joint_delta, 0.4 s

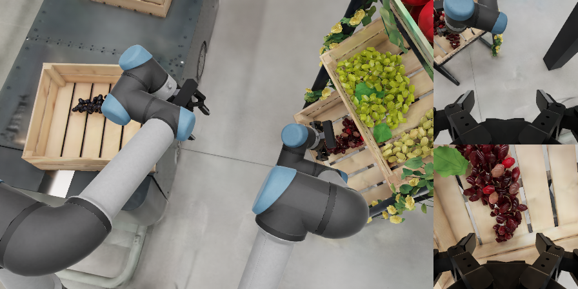R joints -188 -33 94 -178 -119 58, 731 -341 528, 33 -53 -78, -93 -33 -17, 82. L joints -193 -67 94 -114 -128 94, 590 97 796, -18 -59 -79, -96 27 1, 85. Camera 168 -42 1788, 35 7 -93, 20 -98 0

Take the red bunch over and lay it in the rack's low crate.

done
